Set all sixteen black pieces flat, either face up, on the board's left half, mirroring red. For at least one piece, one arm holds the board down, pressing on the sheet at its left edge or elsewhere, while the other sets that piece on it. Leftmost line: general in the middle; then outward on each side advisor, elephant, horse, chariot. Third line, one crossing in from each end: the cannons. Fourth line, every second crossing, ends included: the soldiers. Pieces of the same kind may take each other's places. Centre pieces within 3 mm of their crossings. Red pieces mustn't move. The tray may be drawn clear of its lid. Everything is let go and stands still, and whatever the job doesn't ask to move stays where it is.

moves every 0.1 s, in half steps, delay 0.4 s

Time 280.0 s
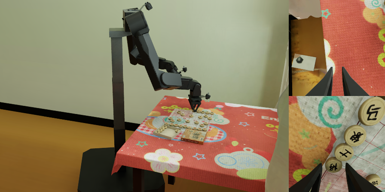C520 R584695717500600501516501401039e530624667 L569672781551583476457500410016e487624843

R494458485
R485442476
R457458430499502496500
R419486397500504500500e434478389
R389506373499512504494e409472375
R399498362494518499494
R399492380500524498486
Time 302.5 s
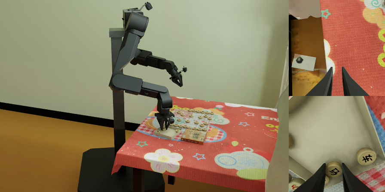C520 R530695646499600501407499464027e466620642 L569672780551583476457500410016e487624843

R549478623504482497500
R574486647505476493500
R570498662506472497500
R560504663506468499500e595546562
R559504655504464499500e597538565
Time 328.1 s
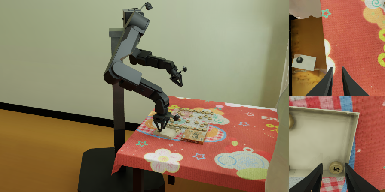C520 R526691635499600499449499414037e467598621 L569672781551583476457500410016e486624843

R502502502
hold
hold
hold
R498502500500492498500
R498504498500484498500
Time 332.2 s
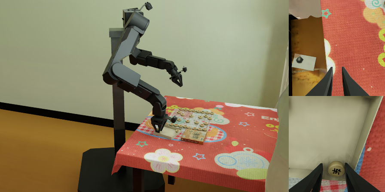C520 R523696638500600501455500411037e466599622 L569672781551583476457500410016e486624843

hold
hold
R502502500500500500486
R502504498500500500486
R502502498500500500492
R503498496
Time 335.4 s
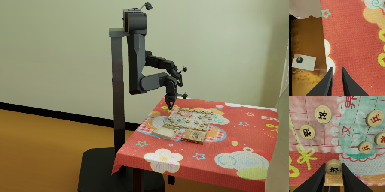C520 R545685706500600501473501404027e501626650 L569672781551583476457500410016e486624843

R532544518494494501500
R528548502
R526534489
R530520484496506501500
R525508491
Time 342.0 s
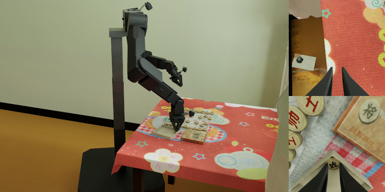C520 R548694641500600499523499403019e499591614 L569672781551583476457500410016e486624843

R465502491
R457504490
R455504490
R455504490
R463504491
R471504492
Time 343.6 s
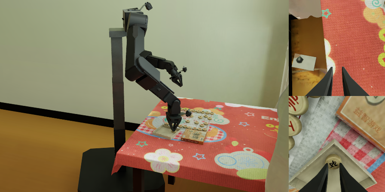C520 R543694640500600500524500403019e497589613 L569672781551583476457500410016e486624843

hold
R499500496
hold
hold
hold
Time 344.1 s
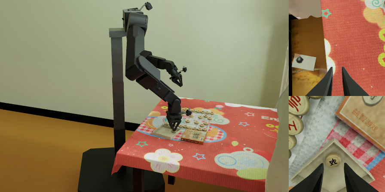C520 R543693640500600500524500403034e497588613 L569672781551583476457500410016e486624843

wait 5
R498502500
R498504502
R499508504
R499512506
R499514504
R504512503
R510510503
R511510508
R507508509
R503506508
R499504506
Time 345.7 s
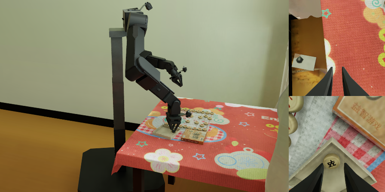C520 R543694639499600499523499403034e497589613 L569672781551583476457500410016e486624843

R501502508
R501502508
R501502508
R501502508
R501500506
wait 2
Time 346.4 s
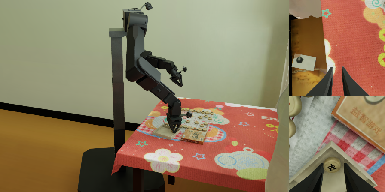C520 R543695640499600499523499403034e498590614 L569672781551583476457500410016e486624843

hold
R502500500500500498488
R502502500500500500488
R498500498500500500492
R500496500
R498488498
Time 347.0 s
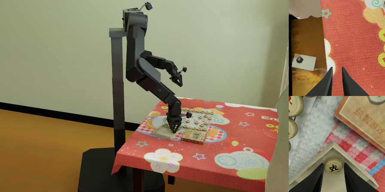C520 R543696640499600499523500403032e498591614 L569672781551583476457500410016e486624843

R499480494
R501468496500500500506
R497458490
R497454524
R500452564
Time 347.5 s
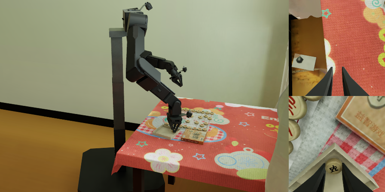C520 R544695641500600500524500403027e498590614 L569672781551583476457500410016e486624843

R504470620
R508488650506500499500
R511502677510502497500
R512498673510500497500
R508498652508502499500
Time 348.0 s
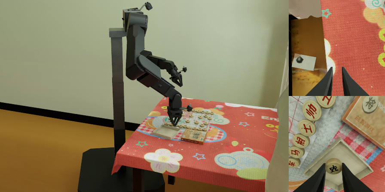C520 R544686646499600496522496402027e498589614 L569672781551583476457500410016e486624843

R510498640506504499500e522584581
R508500626e522574580
R505504616506504501500
R507516584
R507526570502504500500
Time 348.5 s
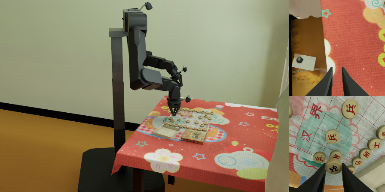C520 R547686681500600497518498402027e502609628 L569672781551583476457500410016e486624843

R502542533
R500548514e513514526
R503540496e513504510
R503528492
R502516498
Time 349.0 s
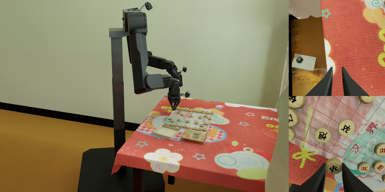C520 R549688705501600502515501401027e507622644 L569672781551583476457500410016e486624843

R498510500
R498504500
hold
hold
hold
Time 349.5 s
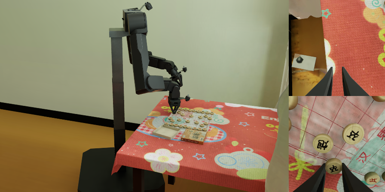C520 R549695706500600500515500401027e508624648 L569672781551583476457500410016e486624843

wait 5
R500502500500500500515
R500502500500500500515
R500492498500500500511
R500482498
R500464498
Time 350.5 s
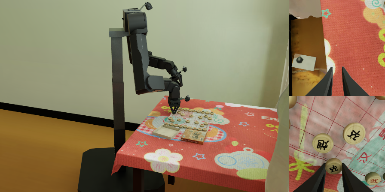C520 R549695706500600500514500401030e508624648 L569672781551583476457500410016e486624843

R502446500501500496500
R544428500499510478520
R582418505501518464520e533488496
R599428513504526452532e522502513
R602440509501530444522
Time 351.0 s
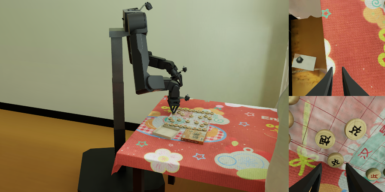C520 R548692706498600500514500401040e509624648 L569672781551583476457500410016e486624843

R558468508503526460533
R528484514506520472522
R504500497502512488513
R492504497
R493502495
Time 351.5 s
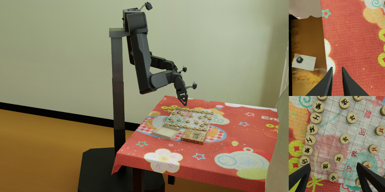C520 R571675707537593495492498400087e512623649 L569672781551583476457500410016e486624843

R495500495
R495502495
R495502495
R492502497
R494502497
hold
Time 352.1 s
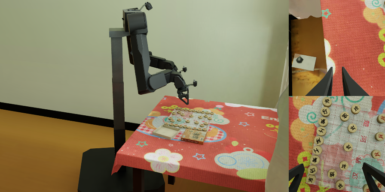C520 R572675707542591495487500401099e511626652 L569672781551583476457500410016e486624843

hold
hold
hold
hold
hold
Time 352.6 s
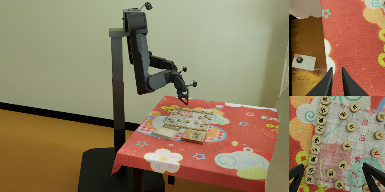C520 R571675706541591494486500401099e510626652 L569672781551583476457500410016e486624843

hold
hold
hold
hold
hold
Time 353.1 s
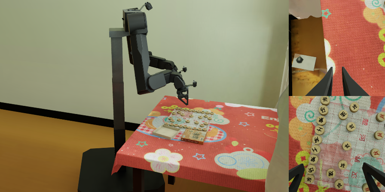C520 R571675706541591494486500401099e510626652 L569672781551583476457500410016e486624843

hold
hold
hold
hold
hold
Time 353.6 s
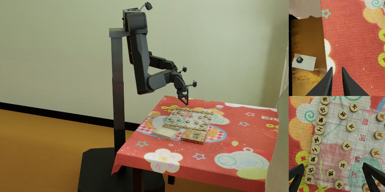C520 R571675706541591494486500401099e510626652 L569672781551583476457500410016e486624843

done
